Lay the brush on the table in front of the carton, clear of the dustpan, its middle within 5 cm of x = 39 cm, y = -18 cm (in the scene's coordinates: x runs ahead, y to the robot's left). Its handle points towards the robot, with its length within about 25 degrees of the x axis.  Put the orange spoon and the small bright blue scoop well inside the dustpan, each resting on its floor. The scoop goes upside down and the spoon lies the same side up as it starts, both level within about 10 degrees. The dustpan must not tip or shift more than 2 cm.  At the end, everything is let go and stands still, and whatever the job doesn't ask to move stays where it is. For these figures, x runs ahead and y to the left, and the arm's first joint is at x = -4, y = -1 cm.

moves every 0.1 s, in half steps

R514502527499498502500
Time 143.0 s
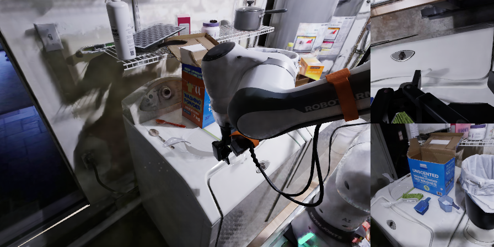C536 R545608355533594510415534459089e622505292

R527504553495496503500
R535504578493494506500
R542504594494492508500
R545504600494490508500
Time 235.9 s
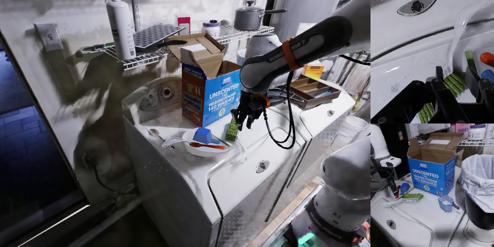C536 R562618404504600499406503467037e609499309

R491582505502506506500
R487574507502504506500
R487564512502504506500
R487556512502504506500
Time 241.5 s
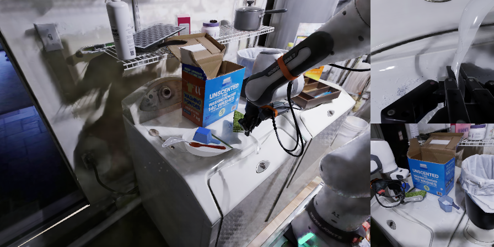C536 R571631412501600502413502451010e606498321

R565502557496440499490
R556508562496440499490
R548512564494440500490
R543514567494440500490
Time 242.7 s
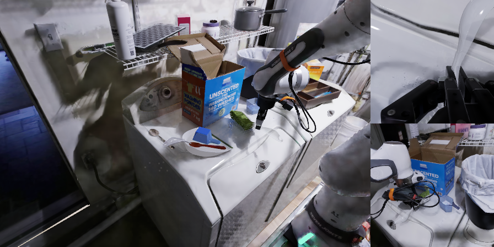C536 R586634427501600499451500413010e606499334

R499530521500494500490
R499530521
R499526521
R499520521
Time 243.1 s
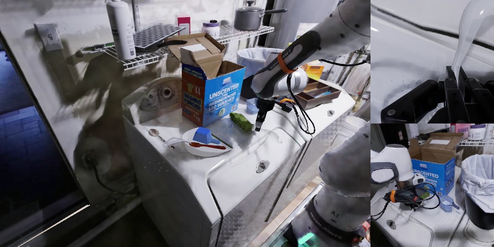C536 R587637427502600499452500412010e606499337

R499514521502494501490
R499512521502494501490
R499510519502494501490
R498510517
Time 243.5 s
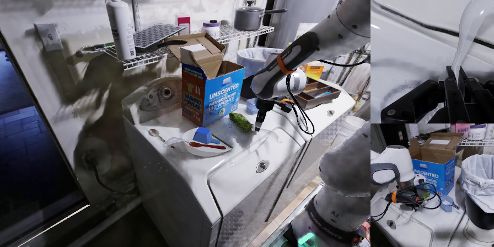C536 R587638429501600500453500412010e605499338

R499508511
R497504505
R496502501
R495502497
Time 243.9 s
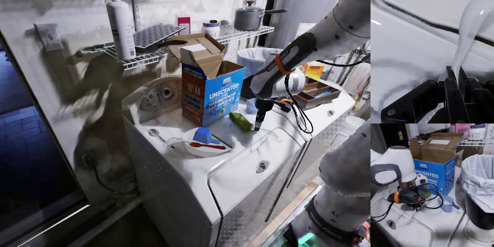C536 R587639430501600500455501411010e605500340

R495502495
R497502495
R497502495499502502530
R497502495499502502530
R497502495500502500529
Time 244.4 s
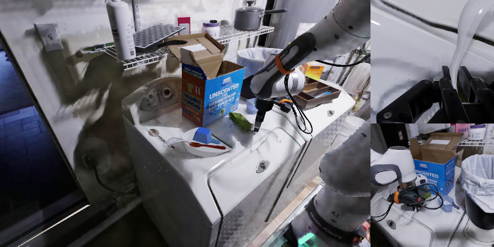C536 R586639430501600500454500411025e605500340

R499500496500500500519
R499498498500500500509
hold
R502496499
R502496499
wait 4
R499466498
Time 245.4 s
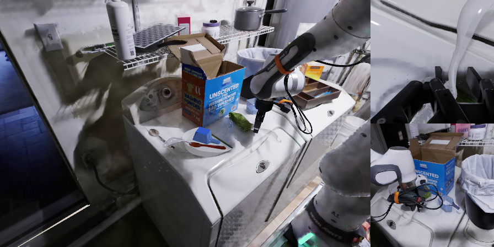C536 R586639430501600499454500411040e605500340

R497438497
R494410493
R491394488498504501500
R480388478498508499510
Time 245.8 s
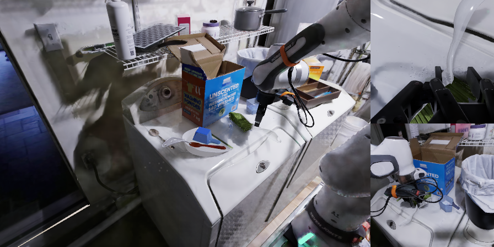C536 R586630430500600501454501411040e607499334

R471388468498514499510
R458390457497520497518
R450392453497524497510
R448392452497526497519
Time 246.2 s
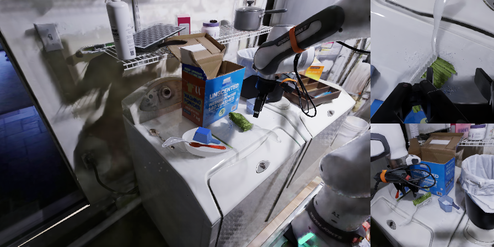C536 R580613426500600501448501415061e610498320

R450392451497526497510
R465422464497520497508
R481454476497514497500
R494482485497510497500
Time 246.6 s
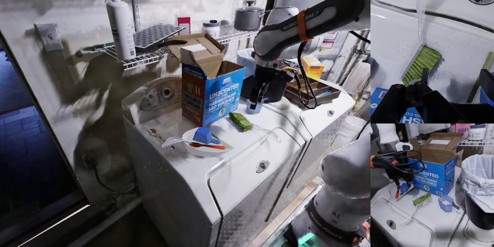C536 R574601422500600502442501419071e611498312

R499498490495508497500
R502502491495506497500
R502502491495506497500
R500500494495504497500
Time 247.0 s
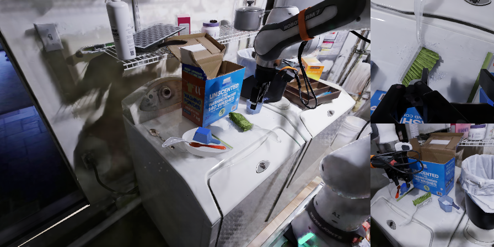C536 R574601421500600501440501420071e612498311

hold
hold
R499498504
R502500506
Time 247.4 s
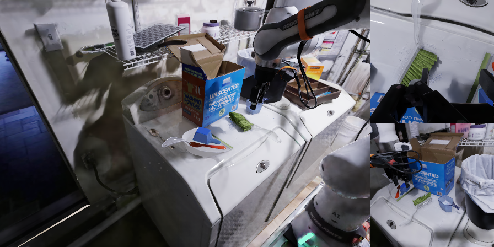C536 R574601420501600500439500421071e611498311

R502500506
R501502504
hold
hold
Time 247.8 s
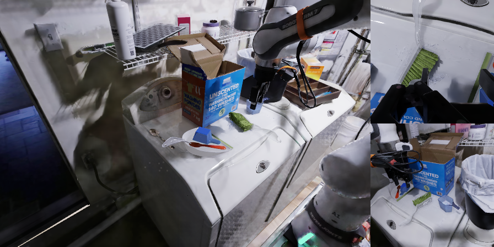C536 R574601421501600499439500421071e611498312

hold
hold
hold
hold
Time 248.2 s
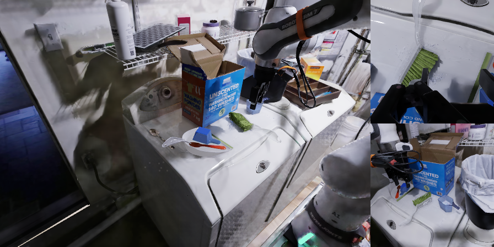C536 R574601421501600499439500421071e611498312

hold
hold
hold
hold
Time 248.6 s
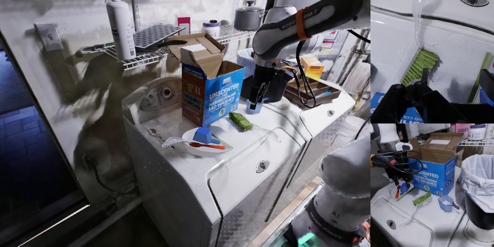C536 R574601421501600499439500421071e611498312

hold
hold
hold
hold
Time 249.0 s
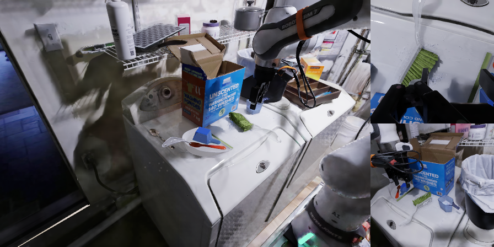C536 R574601421501600499439500421071e611498312

done
